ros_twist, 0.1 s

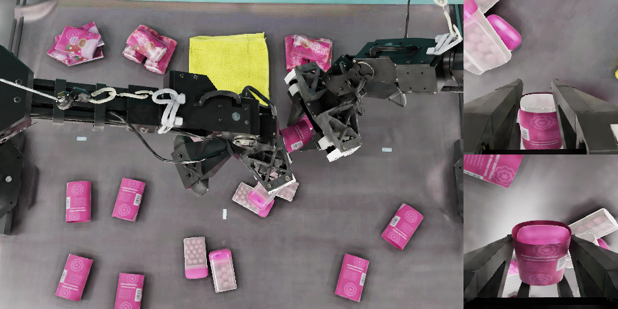R 80 -102 73, -17 32 -93, -89 -45 1, 41. L 50 -49 67, 11 -20 -97, 90 43 1, 20. Camera -169 6 806, 28 1 -96, 2 -100 0

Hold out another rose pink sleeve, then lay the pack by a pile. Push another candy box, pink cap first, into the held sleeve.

right_twist: {linear: {x: 0.000, y: 0.000, z: 0.000}, angular: {x: 0.00, y: 0.00, z: 0.00}}
right_gripper: {position: 0.030}
left_twist: {linear: {x: -0.003, y: -0.005, z: 0.003}, angular: {x: 0.00, y: 0.00, z: 0.00}}
left_gripper: {position: 0.020}
